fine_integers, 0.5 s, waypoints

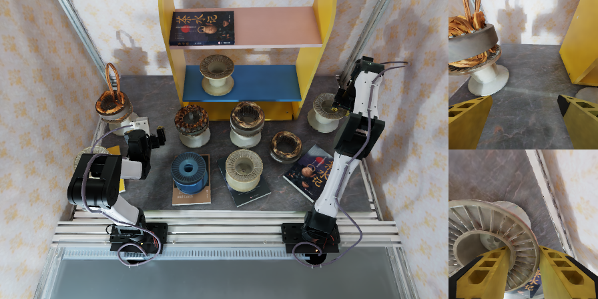R 455 -473 120, 10 -5 -99, -47 -88 0, 37. L 388 317 88, 91 15 -38, 16 -99 -1, 93. Camera -177 -13 949, 48 1 -87, 0 -100 -1
45472,-47261,12047,30142,-7599,1778,3686,38843,31653,8815,-25216,-1862,-16906,9300

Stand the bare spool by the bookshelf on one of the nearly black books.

27024,-45091,15519,30469,-6310,1820,0,38855,31660,8840,-25206,-1862,-16914,9300
